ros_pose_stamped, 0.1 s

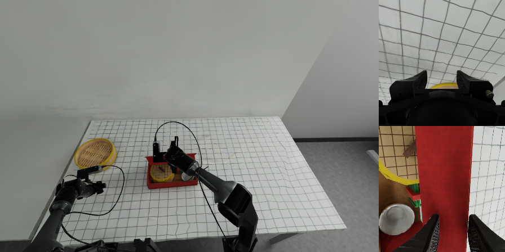R 361 -14 197, 51 6 -86, 86 3 51, 27. L 244 365 111, 35 10 -93, -26 96 0, 54. Camera -94 -61 910, 68 -4 -73, -4 -100 2
right_pose: {position: {x: 0.3615, y: -0.0136, z: 0.1967}, orientation: {x: 0.664, y: 0.698, z: 0.205, w: 0.171}}
right_gripper: {position: 0.0265}
left_pose: {position: {x: 0.2440, y: 0.3646, z: 0.1113}, orientation: {x: -0.130, y: 0.974, z: 0.026, w: 0.182}}
left_gripper: {position: 0.0543}

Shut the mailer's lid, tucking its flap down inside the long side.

right_pose: {position: {x: 0.3416, y: -0.0181, z: 0.1617}, orientation: {x: 0.651, y: 0.690, z: 0.230, w: 0.216}}
right_gripper: {position: 0.0259}
left_gripper: {position: 0.0545}
